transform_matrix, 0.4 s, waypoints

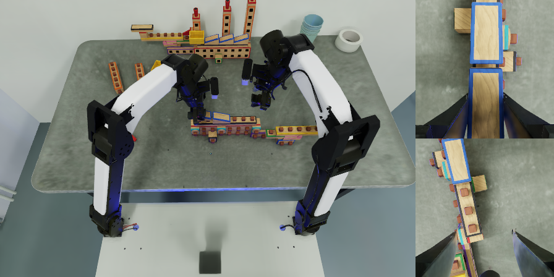R 368 -154 193, 14 27 -95, 98 -20 9, 53. L 356 20 116, 1 -26 -97, -100 -2 0, 31. Camera -125 -9 823, 48 1 -88, -1 -100 -1
right matrix: 0.167 0.976 0.138 0.368 0.943 -0.199 0.265 -0.154 0.286 0.086 -0.954 0.193; gripper: 0.053
left matrix: 0.022 -1.000 0.008 0.356 -0.965 -0.023 -0.259 0.020 0.260 -0.002 -0.966 0.116; gripper: 0.031

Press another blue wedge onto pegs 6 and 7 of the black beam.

right matrix: 0.166 0.976 0.138 0.368 0.943 -0.198 0.266 -0.154 0.287 0.086 -0.954 0.193; gripper: 0.054
left matrix: 0.021 -1.000 0.002 0.355 -0.966 -0.021 -0.258 0.017 0.258 0.003 -0.966 0.111; gripper: 0.000
